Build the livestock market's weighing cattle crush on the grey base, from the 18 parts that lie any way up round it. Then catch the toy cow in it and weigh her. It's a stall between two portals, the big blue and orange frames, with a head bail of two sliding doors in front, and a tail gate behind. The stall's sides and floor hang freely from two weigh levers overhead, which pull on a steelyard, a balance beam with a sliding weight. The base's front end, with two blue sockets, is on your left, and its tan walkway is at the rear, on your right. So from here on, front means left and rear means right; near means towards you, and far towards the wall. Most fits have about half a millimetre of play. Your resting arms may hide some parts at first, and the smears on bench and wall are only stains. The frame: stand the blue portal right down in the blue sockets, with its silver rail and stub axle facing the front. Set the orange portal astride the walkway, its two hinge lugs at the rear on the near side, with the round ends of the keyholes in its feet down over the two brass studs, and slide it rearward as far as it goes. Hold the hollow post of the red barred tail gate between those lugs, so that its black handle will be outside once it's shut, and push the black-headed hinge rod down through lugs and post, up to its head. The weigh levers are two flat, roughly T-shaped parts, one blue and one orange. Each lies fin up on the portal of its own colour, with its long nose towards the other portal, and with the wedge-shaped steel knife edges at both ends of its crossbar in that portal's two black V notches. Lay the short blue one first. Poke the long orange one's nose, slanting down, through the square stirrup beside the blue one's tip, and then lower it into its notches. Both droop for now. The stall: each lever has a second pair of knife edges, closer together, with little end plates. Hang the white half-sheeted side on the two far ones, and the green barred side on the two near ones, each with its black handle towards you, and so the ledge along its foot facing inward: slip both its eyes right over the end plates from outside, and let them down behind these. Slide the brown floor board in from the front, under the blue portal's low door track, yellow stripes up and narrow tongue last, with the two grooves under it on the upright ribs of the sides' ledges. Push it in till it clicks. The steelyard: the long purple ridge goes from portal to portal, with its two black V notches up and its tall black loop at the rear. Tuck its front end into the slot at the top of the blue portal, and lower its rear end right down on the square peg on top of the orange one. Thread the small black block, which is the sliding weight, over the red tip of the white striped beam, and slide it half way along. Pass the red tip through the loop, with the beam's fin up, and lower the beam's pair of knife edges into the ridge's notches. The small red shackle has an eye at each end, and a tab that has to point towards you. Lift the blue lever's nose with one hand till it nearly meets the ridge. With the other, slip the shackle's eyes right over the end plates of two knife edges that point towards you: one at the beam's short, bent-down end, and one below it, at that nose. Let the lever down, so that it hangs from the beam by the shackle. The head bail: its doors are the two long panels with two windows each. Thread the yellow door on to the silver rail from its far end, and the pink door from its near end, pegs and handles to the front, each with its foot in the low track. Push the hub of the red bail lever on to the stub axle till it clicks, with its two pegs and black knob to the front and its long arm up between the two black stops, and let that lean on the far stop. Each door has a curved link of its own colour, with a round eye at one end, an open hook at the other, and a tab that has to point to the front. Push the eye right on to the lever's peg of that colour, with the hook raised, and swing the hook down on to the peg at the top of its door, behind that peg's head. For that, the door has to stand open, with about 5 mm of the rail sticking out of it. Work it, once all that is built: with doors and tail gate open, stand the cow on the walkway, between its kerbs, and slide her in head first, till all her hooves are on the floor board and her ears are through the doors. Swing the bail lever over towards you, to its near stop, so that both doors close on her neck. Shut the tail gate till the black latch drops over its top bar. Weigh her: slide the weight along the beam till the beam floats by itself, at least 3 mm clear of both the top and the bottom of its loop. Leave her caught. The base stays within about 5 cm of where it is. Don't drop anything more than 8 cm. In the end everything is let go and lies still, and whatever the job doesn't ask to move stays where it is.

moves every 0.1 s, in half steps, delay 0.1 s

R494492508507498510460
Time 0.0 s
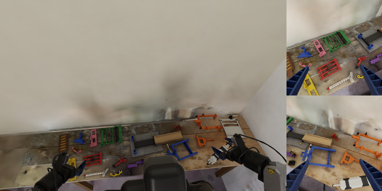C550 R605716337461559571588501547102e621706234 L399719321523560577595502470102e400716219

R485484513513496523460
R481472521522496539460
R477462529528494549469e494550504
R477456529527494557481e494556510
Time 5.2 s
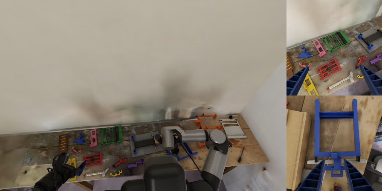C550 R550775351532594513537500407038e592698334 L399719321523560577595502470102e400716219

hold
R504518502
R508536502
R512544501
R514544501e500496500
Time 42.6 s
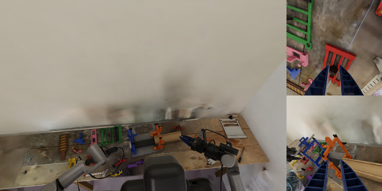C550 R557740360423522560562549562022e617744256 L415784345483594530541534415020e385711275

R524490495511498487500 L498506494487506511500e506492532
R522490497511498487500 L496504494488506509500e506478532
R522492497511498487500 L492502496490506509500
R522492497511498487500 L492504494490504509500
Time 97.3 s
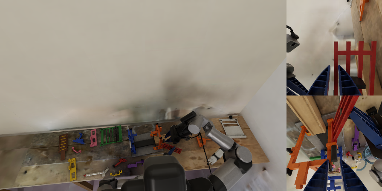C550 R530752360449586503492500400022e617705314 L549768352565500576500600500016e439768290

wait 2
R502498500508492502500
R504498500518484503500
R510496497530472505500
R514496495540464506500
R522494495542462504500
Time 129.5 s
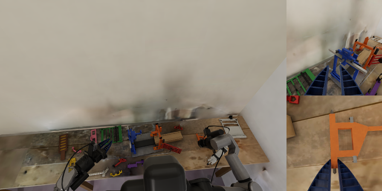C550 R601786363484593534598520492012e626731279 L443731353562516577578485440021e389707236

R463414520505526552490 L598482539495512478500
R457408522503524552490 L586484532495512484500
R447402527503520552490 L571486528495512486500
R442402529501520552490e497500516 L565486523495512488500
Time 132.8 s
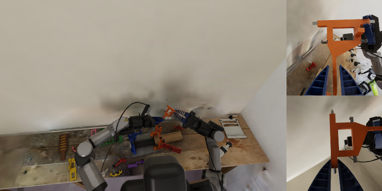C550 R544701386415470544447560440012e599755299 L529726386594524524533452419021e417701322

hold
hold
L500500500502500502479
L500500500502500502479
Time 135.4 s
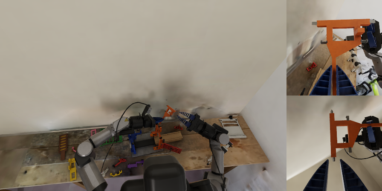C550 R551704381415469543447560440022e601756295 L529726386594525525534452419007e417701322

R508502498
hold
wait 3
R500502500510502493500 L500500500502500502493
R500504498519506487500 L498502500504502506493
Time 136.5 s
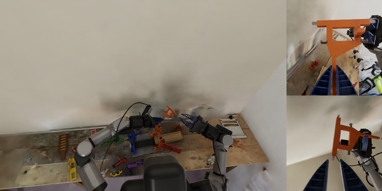C550 R554707379414475544458583463022e602756294 L528727385593530523535459416007e418698322

R513522479546514462500 L478518497515508519493
R515526477546514460500 L470522495515510521493
R515528475546512460500 L464520492515512523493
R515530473546512460500 L462520494515510523493
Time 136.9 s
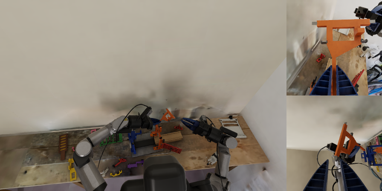C550 R557712375412485546483599499022e603756291 L523731384589540521533473409007e417695321

R517532471544510458500 L460518494515512521493
R520534469544510458500 L458520490515514521493
R519534471544508458500 L456526492515514521493
R518536469542508456500 L456530492515514523493
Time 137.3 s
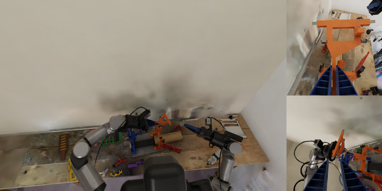C550 R561719369413496549515593533022e604757286 L514735382584552517527489404007e415692319

R520534469542506454500 L464530494511512519493
R519534471542504454500 L470526496509510514493
R517532473540504454500 L482528499504504508493
R515530473540504454500 L490530499
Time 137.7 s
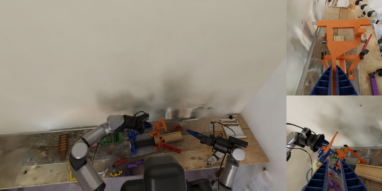C550 R565727363416509553545567559022e604757280 L508741381579560515519499402007e414691318

R515528477538502452500 L494530498500502502493
R513526479537500450500e516492459 L496530496
R511520483534498452500e520486459 L496526498
R509520484530498451500 L494522500
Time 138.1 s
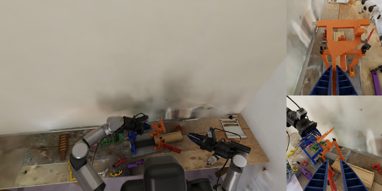C550 R568732358422522558562528573022e605757274 L506746381578561515519500402007e413693318

R504512490524498463500 L490516498
R502504494517498473500 L486512495
R502502498509500486500e511490487 L490506498
Re511490487 L496504498
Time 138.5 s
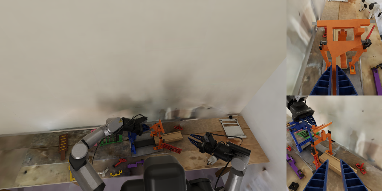C550 R569734357428531562565501576022e607756271 L504749380578561515519500402007e412695317

L500502498
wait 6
L498502500
L494502500
L492502498502500502493
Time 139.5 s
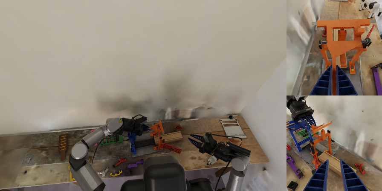C550 R569734357428531562565500576022e608755269 L504749380578561514519500402007e412695317

L492500500
L494500500
L492500500
L492502498
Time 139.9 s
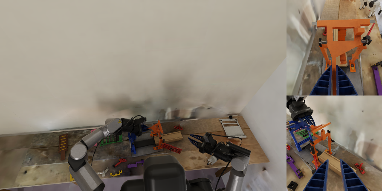C550 R569734357428531562565500576022e608755269 L502750380577562515519501402007e411695316

L492502498500502502493
L494502498
L494500502
L496498502
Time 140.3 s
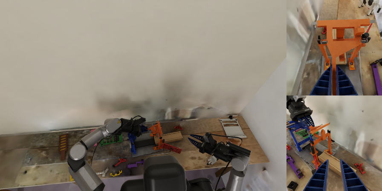C550 R569734357428531562565500576022e608755269 L501750379577562514518500402007e410695316

L494500502500500502493
L492502502498500504493
L492502502500498504493
L494502502500498504493
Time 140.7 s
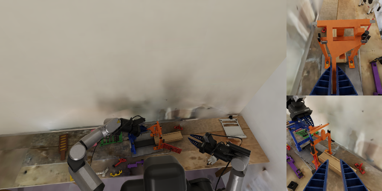C550 R569734357428531562565500576022e608755269 L500751379576564514518500402007e410695316

L494502500500500504493
L494502500500500508493
L492502502497500514493
L496500502499500512493
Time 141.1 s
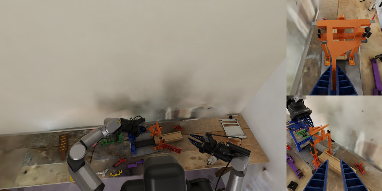C550 R569734357428531562565500576022e608755269 L498752378572568513518500402007e411693316

L500500502499500512493
L500504500497500514493
L502504502499502516493
L502506502499502516493
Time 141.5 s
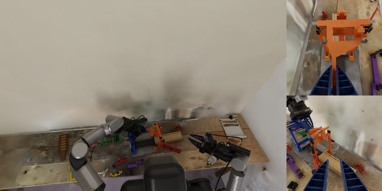C550 R569734357428531562565500576022e608755269 L498753378565575512518500402007e414690317

L502502502499500510493
L500502502500500506493
L500504502500500508493
L500506502500500508493
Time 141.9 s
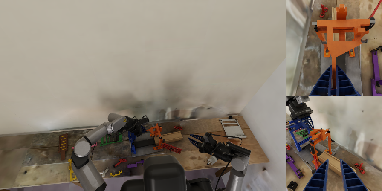C550 R569734357428531562565500576022e608755269 L498754378560579511518500402007e417688319

L500506502500500508493
L500504502498500506493
L500500500500500500493
L500500500500500500493
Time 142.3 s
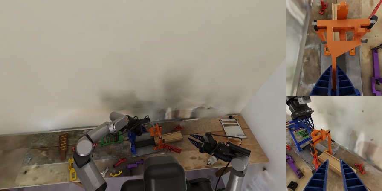C550 R569734357428531562565500576022e608755269 L498755379557582511518500402007e419687320

hold
hold
L500500500500500500514
L500500500500500500508
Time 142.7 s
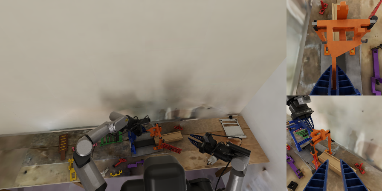C550 R569734357428531562565500576022e608755269 L498755379557582510518500402009e419687320

hold
hold
hold
hold
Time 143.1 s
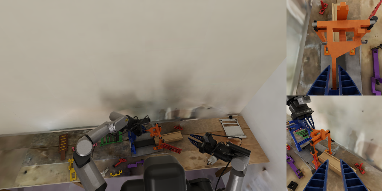C550 R569734357428531562565500576022e608755269 L498755379557582510518500402015e419686320

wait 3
L494488500
L486478497
L476462499
L472456497
L484470499
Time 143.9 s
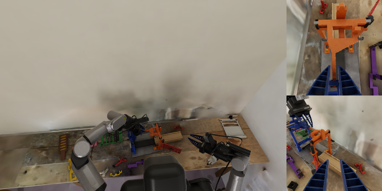C550 R569734357428531562565500576022e608755269 L494750378556582510518500402015e417685318

L496488502
hold
hold
R504500500490504503519 L487484515
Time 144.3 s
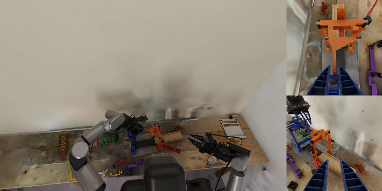C550 R569734357428531562565500576022e609755269 L493748378556582510518500402015e416684317

R508500500482510507519 L475468529
R514502505469518514510 L474472547502502496500
R520504507459526518500 L479480559502504492500
R526508509457530520500 L500484548504510468500
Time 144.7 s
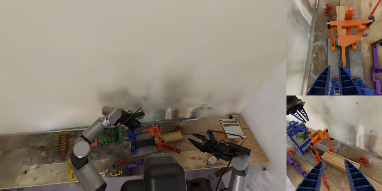C550 R571734357431537563572520567041e612752268 L488742385558581510516501401015e418686319

R530510509457532522500 L520480533509518446500
R533512512457536522500e531462486 L517480523511512440500
R537514514457538522500e531458486 L519472519511508438500
R539518512457538524500 L511464519513502439500
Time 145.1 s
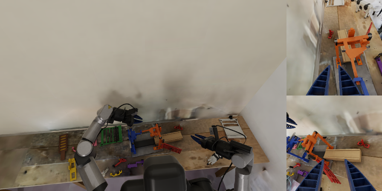C550 R577736359440547565579550536041e617745267 L492736391584554508505506400015e418700322

R541516514459540524500 L507460516513496437500
R545518516463542524500 L495454524513488439500
R547518518465542524500 L488454531511482440500e491566486
R549520518465544524500 L474454545509474442500
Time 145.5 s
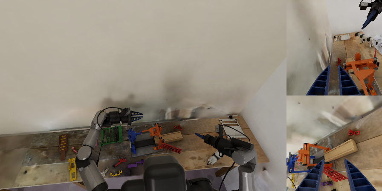C550 R586740362451556567571570494041e622738266 L492726396598510516514514402015e416715320

R551520519465544524500 L465460554505470446500
R551522517467544524500 L448468570501462450500
R553524519469548522500 L438476583496456452500
R555524517471550523500e514468497 L430488575490454459500
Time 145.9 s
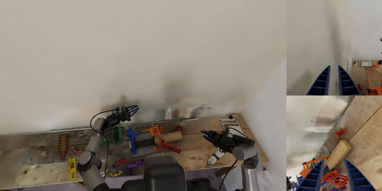C550 R596744366462565566548575455041e625733266 L484716410587472539543508410015e415728317

R555524517473548525500e514466499 L429496563484454467500
R557528515473550525500 L432500537481458477500
R559528517475552523500 L441504515481464483500
R557526517477552521500 L444510497479468489500
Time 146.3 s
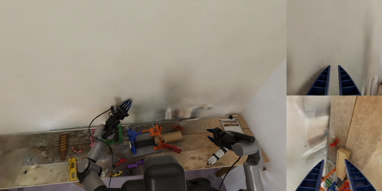C550 R607749370474572564512568428041e627727267 L470715421562462568569487429015e413738309

R557526515479552523500 L445514487476472491500
R557526515481554523500 L443516471474474497500
R559526515481554521500 L444522461470476500500
R557526515483554519500 L441528441468482504500
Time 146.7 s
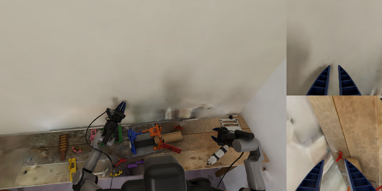C550 R619754373486579560470555422041e629724269 L458718419544474586582472450015e405743296

R557526515485556519500 L440534425466486508500
R555526513487556519500e507476514 L444534413469494514500
R555526513489558519500e507474518 L453532406471502519500e423390408
R558530511489558515500 L460532410477506519500e438382413
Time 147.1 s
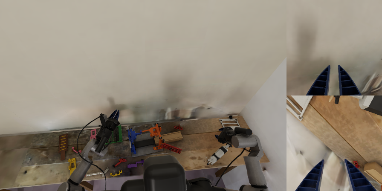C550 R630760376498583555432539438041e630720273 L447724403539498592587467463015e392734279

R556530511489558515500 L468530416483508517500
R552528511493558516500 L476528429487508515500
R554528511493558514500 L479522439489508513500
R550528510495558514500 L483518447491508512500
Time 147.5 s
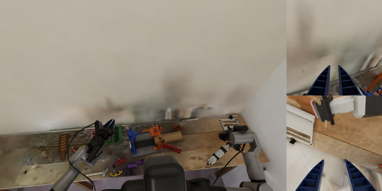C550 R642766378510587548407526473041e630717278 L441728387543512589588473461015e384713264

R550528510497560512500 L486516453494508510500
R548530508499560510500 L488514459496508508500
R546528508499560510500 L490514461496506508500
R542528508501560510500 L490514463496506510500
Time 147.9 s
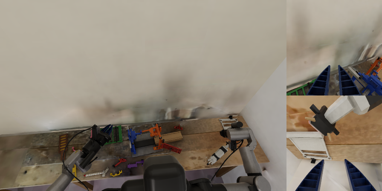C550 R652772379523589539403517516041e629717285 L438730378547518586587478457015e384702256

R540530510504560508500 L492512464496508510500
R536532510504560506500 L490512461498508510500
R534532510506560506500 L490514459498510510500
R530532509508560504500 L487514447497512512500
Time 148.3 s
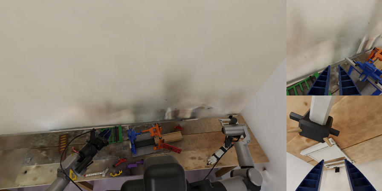C550 R662778381534590529420512559041e625720295 L436731370551522583586483451015e386695251

R528534509508560502500 L481514439499514516500
R521532511510558501500 L474514417501522524500
R518530509510556499500 L469514398502528530500
R510526506508542498500 L462510420501514518500
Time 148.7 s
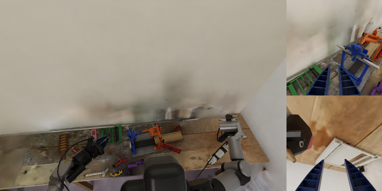C550 R669784382544588518454506588041e619725305 L434733355560529574578496438015e389690241

R506520506506532500500e460524542 L463504446e518508451
R502512504504516500500e473520525 L479502473e509512472
R488512505502504506500 L492500494
hold
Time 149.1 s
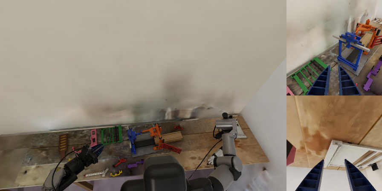C550 R670787383548587512471503596041e613728312 L428734345561532572576500436015e393690233

hold
hold
hold
R506518502
R516536505502502500500
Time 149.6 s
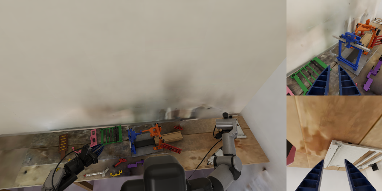C550 R670787384547587512471503596041e612728313 L428734345561532572576500436015e393690232

R520542501
R520542501
R514530503e475506523
R508522500e477504521
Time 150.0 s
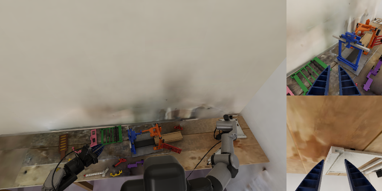C550 R675795384548587512471502596041e610728316 L428734345561532572576500436015e393690232

R496514506
R498504500
hold
hold
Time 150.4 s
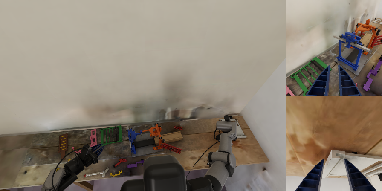C550 R675797385548587512471502596041e607728318 L428734345561532572576500436015e393690232

R500500500500500500460
R500500500500500500460
R500500500500500500474
R500500500500500500474
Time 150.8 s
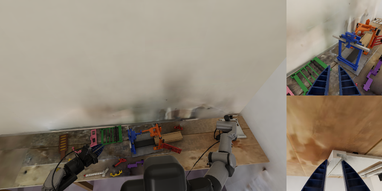C550 R675797385548587512471502596027e607728318 L428734345561532572576500436015e393690232

R500500502500500500474
hold
hold
hold
hold
